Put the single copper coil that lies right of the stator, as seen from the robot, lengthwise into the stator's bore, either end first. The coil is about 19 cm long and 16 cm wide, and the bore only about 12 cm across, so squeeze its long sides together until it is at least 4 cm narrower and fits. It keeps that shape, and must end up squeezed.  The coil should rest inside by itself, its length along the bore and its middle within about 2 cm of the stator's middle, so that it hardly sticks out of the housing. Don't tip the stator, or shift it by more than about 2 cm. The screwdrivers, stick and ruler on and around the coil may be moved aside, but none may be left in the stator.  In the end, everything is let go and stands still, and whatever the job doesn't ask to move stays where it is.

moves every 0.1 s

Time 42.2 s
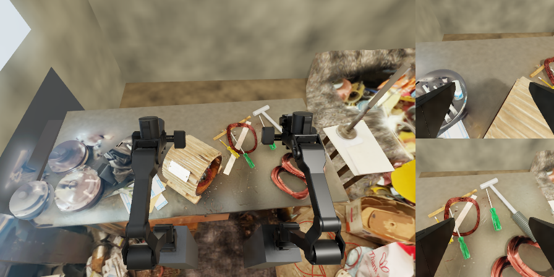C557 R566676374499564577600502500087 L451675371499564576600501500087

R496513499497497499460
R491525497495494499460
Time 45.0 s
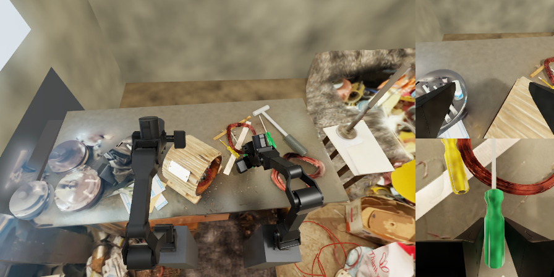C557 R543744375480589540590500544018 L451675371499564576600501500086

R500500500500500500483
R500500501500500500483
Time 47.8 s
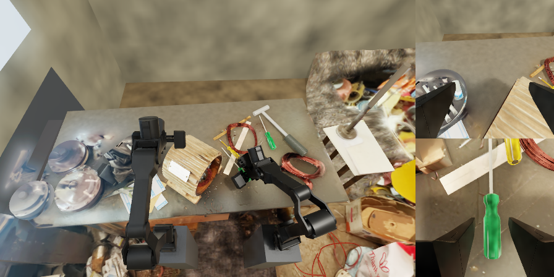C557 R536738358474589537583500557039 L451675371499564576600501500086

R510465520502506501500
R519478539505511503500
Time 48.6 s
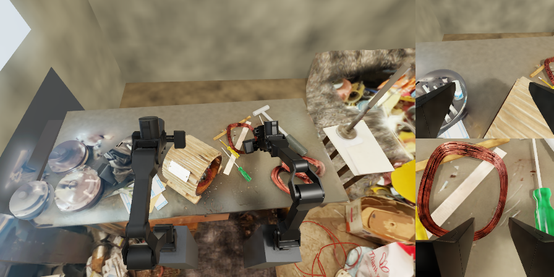C557 R555732397484579559597502523039 L451675371499564576600501500086

R516501532503508503500
R507501515501504502500
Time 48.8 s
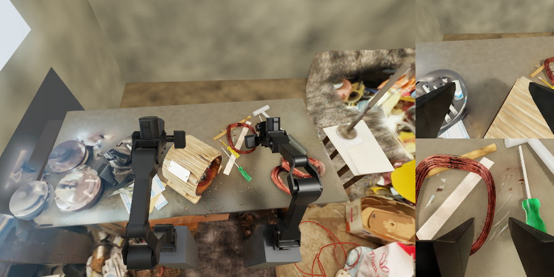C557 R557732402486578561598503519039 L451675371499564576600501500086

R503500505
hold
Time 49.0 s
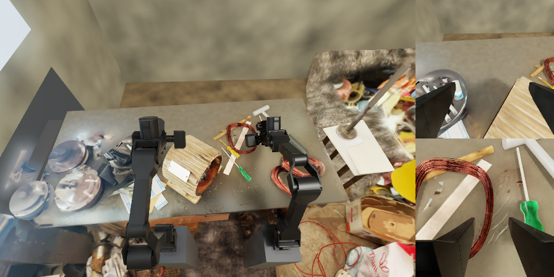C557 R558732402486578561598504518039 L451675371499564576600501500086

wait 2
R498508507
R498516515500498500500
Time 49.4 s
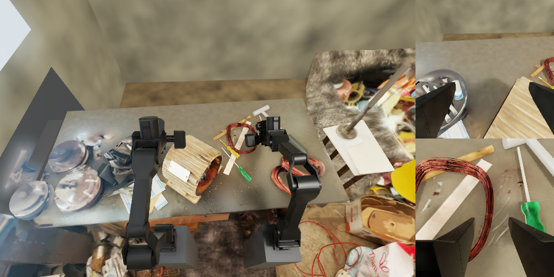C557 R557734404486578561598504518039 L451675371499564576600501500086

R498519519
R497518519
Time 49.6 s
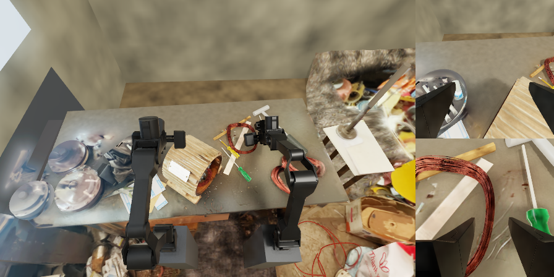C557 R557738408485578561598504520039 L451675371499564576600501500086

R497516516
R498515512
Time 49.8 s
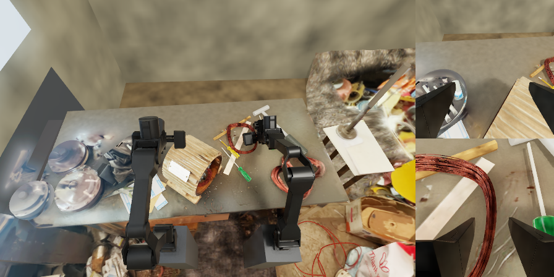C557 R556742411484578560598504520039 L451675371499565576600501500086

R499510508
R499506506
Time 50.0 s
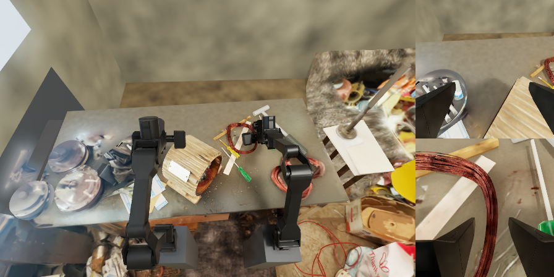C557 R556744412484578560598504520039 L451675371499565576600501500086

R500503503500500500461
R500501501500499500461
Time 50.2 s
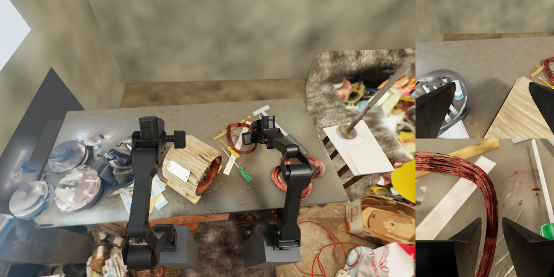C557 R555744412484578560598504520018 L451675371499565576600501500086

R500500500500500500476
R501500500500500500490
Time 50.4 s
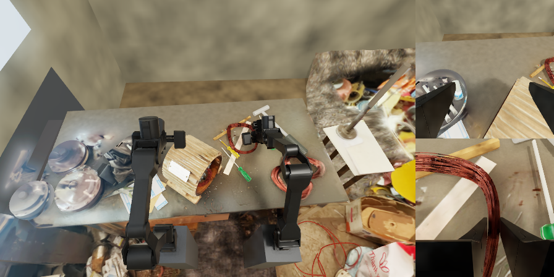C557 R555744413484578560598504520011 L451675371499565576600501500086

R501501500500500500490
R501500500500500500490
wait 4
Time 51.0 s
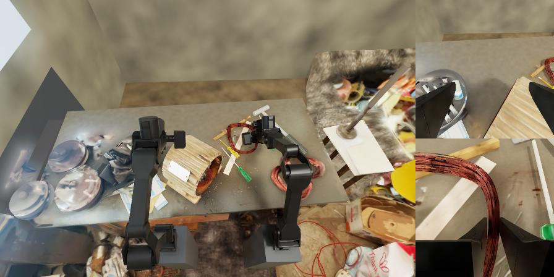C557 R555744413484578560598505520011 L451675371499565576600501500086

R500490500 L509498497499500494462
R499479500 L517495495498500488462
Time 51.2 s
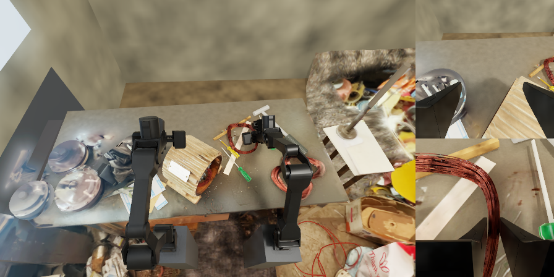C557 R556743412484579560598504520011 L452674370502565576600497500061

R499463498 L534489490497501477476
R498452498 L547485486496501468500
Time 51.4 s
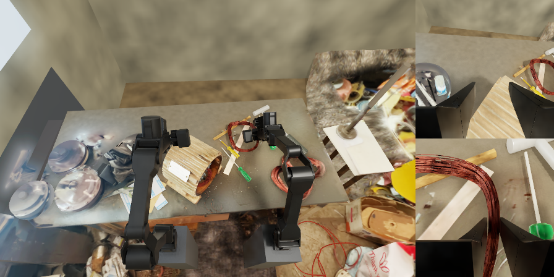C557 R556738412485579559598504520011 L457673369509566575599487500039

R494444488501496500490 L552484484495501465509
R491440479500493501490 L550484484495501465500
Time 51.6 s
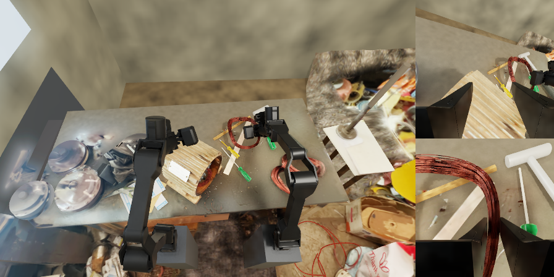C557 R555724409483579559597504522011 L470670365529563572590457501046

R489438472499491501490 L547485485495501465500
R488436469498491502490 L546484486494501464500
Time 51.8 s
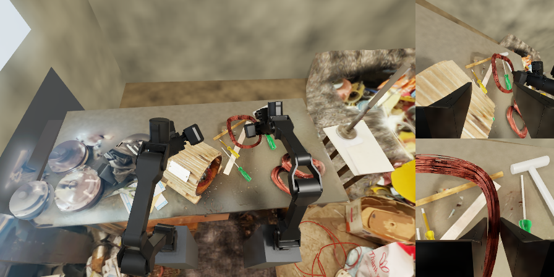C557 R553715405480579557596505527011 L477667363540558571581441502047

R488436468499491502490 L548484485494501463500
R488436468499491502490 L550484484494501463500
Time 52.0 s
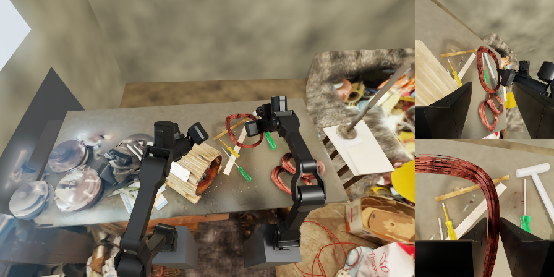C557 R551699397474580554594507534011 L490664360557546569558419505047

R487437468499491501490 L550484484495501463500
R488437468499491501490 L548484485495501464500
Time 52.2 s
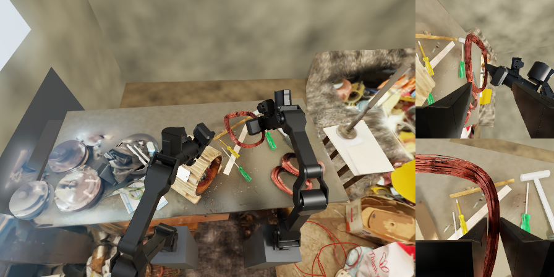C557 R548687391471580552592508539011 L500661357567532567536407508047

R488439468498491502490 L537487488495501472500
R489442470499492502490 L526490492497501481500
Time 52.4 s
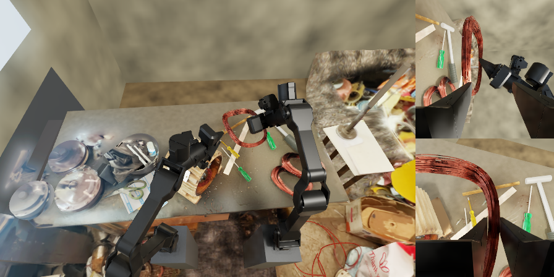C557 R546675385467581549589510544011 L507658355572521566519402511047

R491456477500494501490 L511495497499500491500
R494470484499496501490 L503498499500500497500
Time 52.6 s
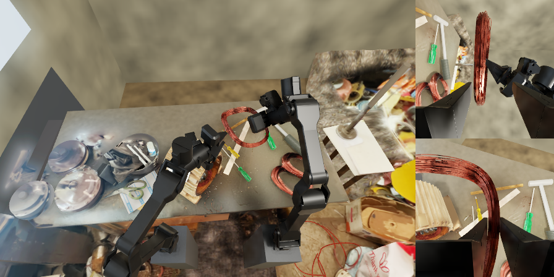C557 R545667381464581547587511548011 L509658355573518566514402511047

R497485493
R498494498
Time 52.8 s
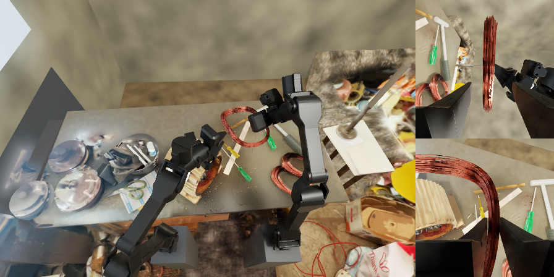C557 R544664380464581546587512548011 L509658355573518566514402511047

hold
hold
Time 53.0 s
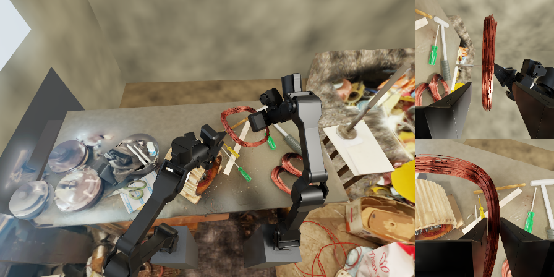C557 R544664380464581546587512549011 L509658355573518566514402511047

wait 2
L510504506500500498500
L520508513500500496500
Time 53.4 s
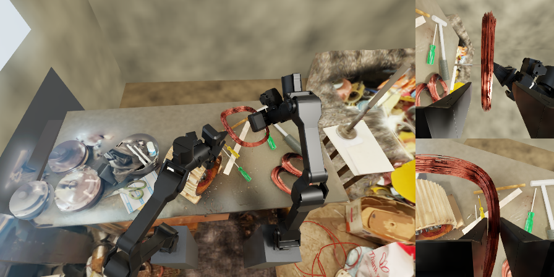C557 R544664380463581546587512549011 L512658356574516566513401510047

L524508516
L521506517
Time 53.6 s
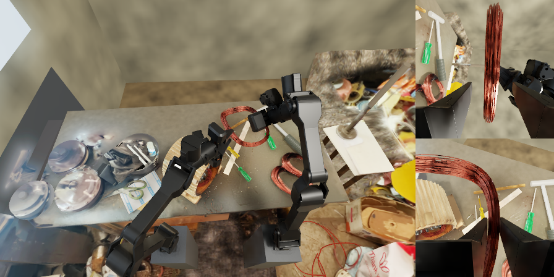C557 R544664380463581546587511549011 L517660359574515566510401511047

L514502512
L507501507
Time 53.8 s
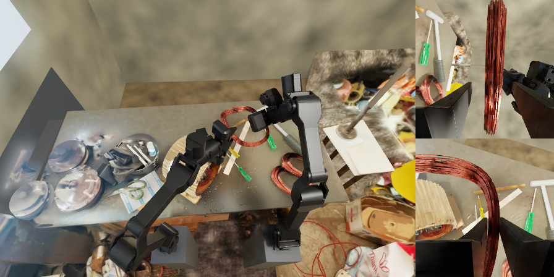C557 R544664380463581546587511549011 L519661361574515566511401511047

L503500503500500500460
L501500501500500500460
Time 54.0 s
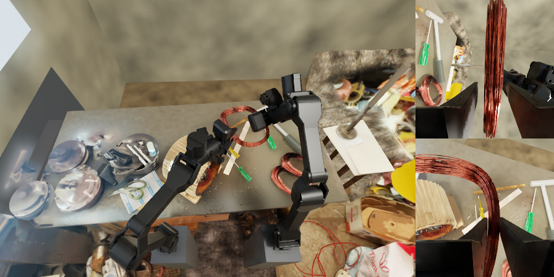C557 R544664380463581546587511549011 L519661362574515566511401511022

L500500501500500500467
L500501501500500500489
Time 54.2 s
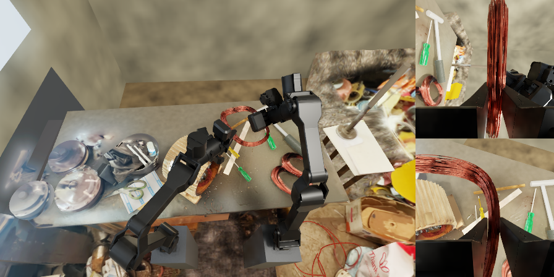C557 R544664380463581546587511549011 L519661362574515566511401511008

L500500500500500500493
L500500500500500500493
L500499500500500500493
hold
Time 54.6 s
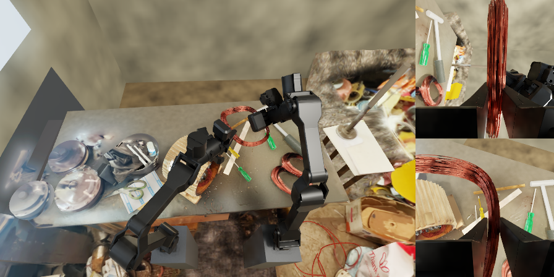C557 R544664380463581546587511549011 L519661362574515566511401511008

hold
hold
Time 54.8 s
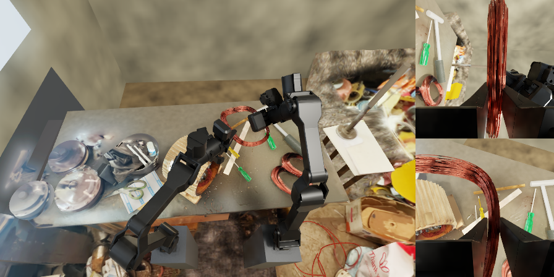C557 R544664380463581546587511549011 L519661362574516566511401511008

hold
R497500498 L503500502
R494499496 L507501505
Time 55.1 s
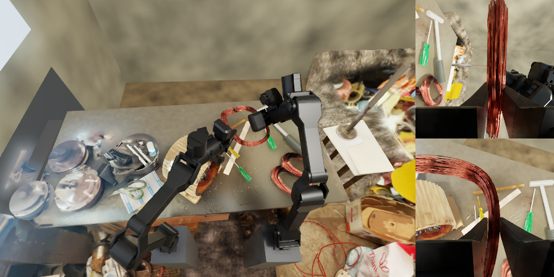C557 R544664380464581547587511548011 L520661363574516566511401511008

R491499494 L508501506
R490498493 L509501505
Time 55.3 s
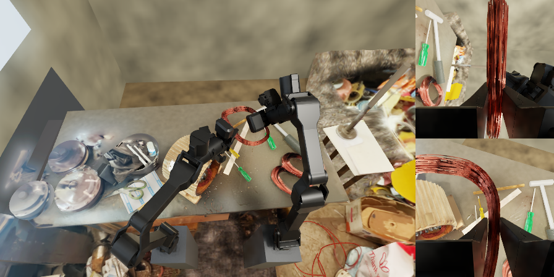C557 R543664379465581547587510548011 L521661364574516566511401511008

R490498493 L509501505
R490498494 L509502506
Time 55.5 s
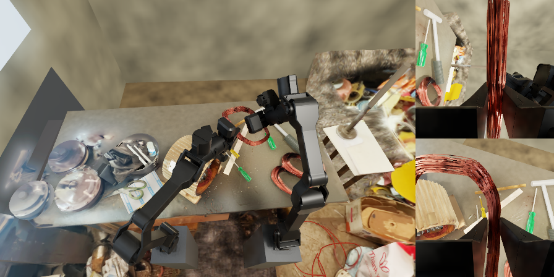C557 R541664378465581547587510548011 L523661365574515566511401511008

R490499493 L508502506
R490498493 L508501505
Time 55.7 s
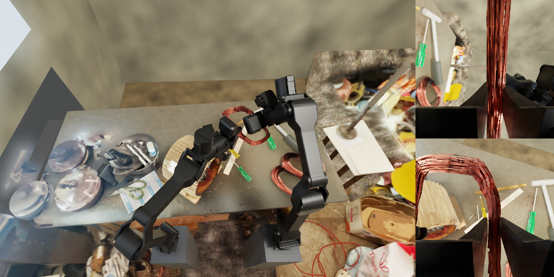C557 R540664377466581548588510547010 L525661366574515566511401511008

R492498495 L506501503
R494499496 L503501501
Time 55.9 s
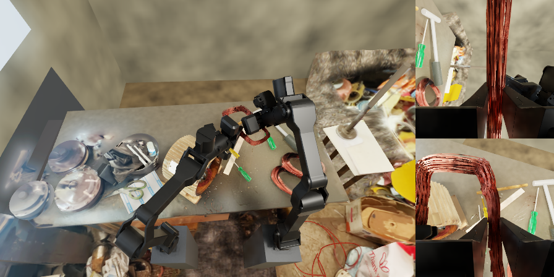C557 R539663376465581547588510547010 L525661367573515566511401511008

R497500497
R498500498
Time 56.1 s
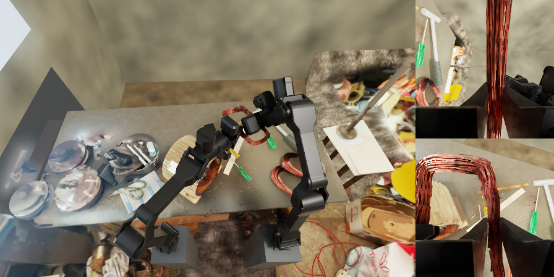C557 R539663376465581547588510547010 L526661367574515566511401511008

R497500499
R498499498
R498499499
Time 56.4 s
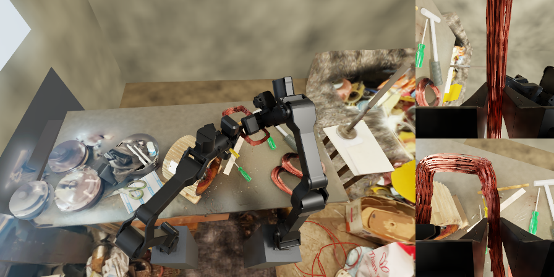C557 R539663376465581547587510548010 L526661367574515566511401511008

hold
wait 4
R500500500500500500526
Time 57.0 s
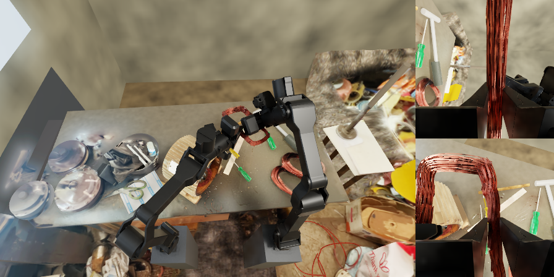C557 R538663376464581547587511548011 L526661367574515566511401511008

R500500500500500500526
R500500500500499500523
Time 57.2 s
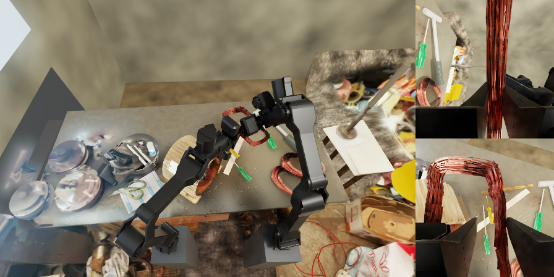C557 R537663375462580546586512550036 L526663367573517566512401512008

R502500501
R509492494500503503500 L499497500
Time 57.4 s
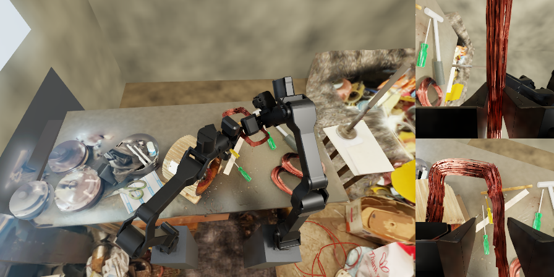C557 R538662375462580546586512549036 L526663367573517566512401512008

R513483486500505507500 L499497500
R516480478500512514506
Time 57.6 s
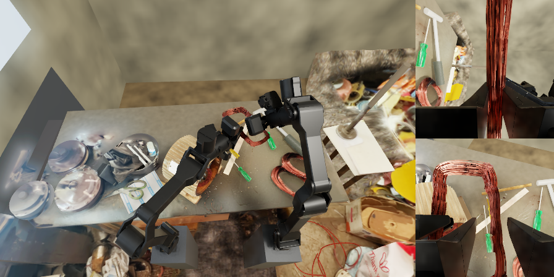C557 R541658371460578548587517545037 L526663367573517566512401512008

R516480473500518519506
R513489473502525525500
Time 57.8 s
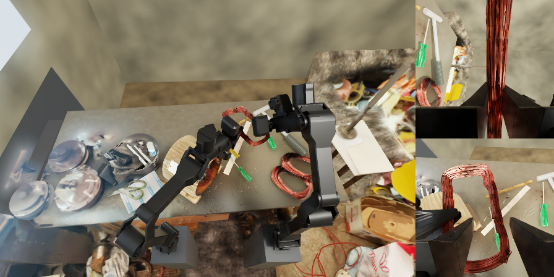C557 R544655366456571555590530532042 L526663367573516566512401511008

R510495476504530527500
R507500477504530531500
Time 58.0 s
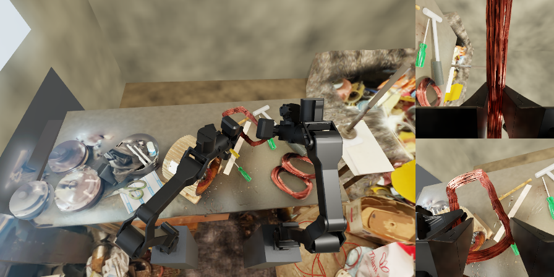C557 R545654361456561566587547515042 L526662367574516566512401511008

R508498476504529534500
R506501478504524536500
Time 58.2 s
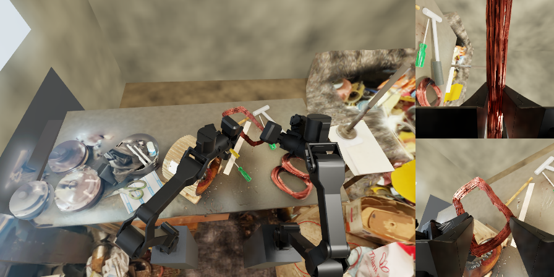C557 R547653356457548576575567500042 L526662367574516566512401511008

R504502480505521537500
R501507484504516538500
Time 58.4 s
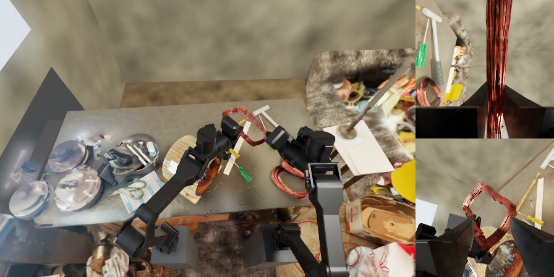C557 R547653352457534584555584494042 L526662367574516566512401511008

R498509485503512539500
R496512487501507539500
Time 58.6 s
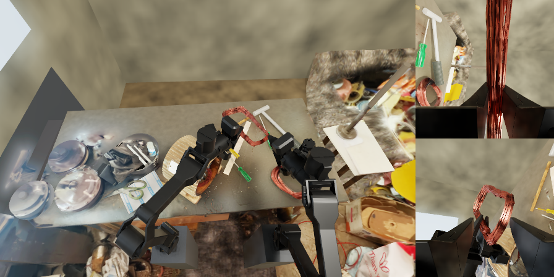C557 R547655349456521588529595492042 L526662367574516566512401511008

R494514487499504538500
R496512491499505529500
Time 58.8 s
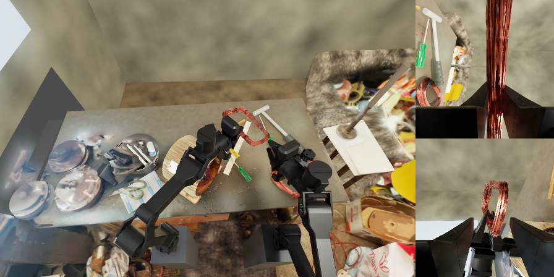C557 R545658346455510589505599491042 L526662367574516566512401511008

R497509494499507520500
R499505497500505509500
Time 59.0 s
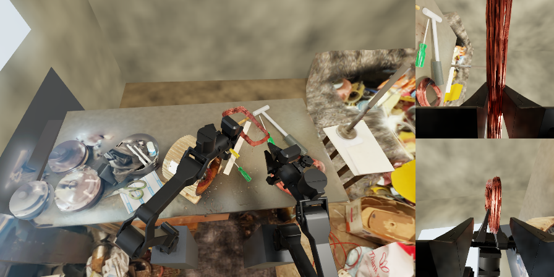C557 R545659345458506591493599491042 L526662367574516566512401511008

R501502499500502503500
hold
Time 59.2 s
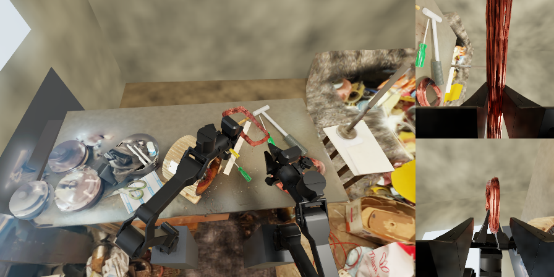C557 R545659345459505591491599491042 L526662367574516566512401511008

hold
hold
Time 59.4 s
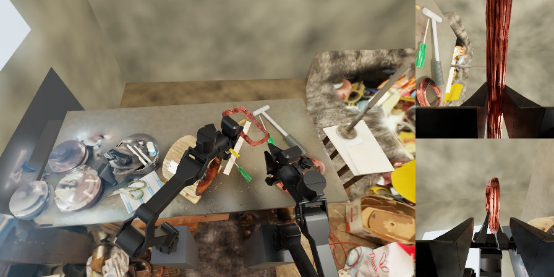C557 R545659345459505591491599491042 L526662367574516566512401511008

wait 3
R497504511
R493508521
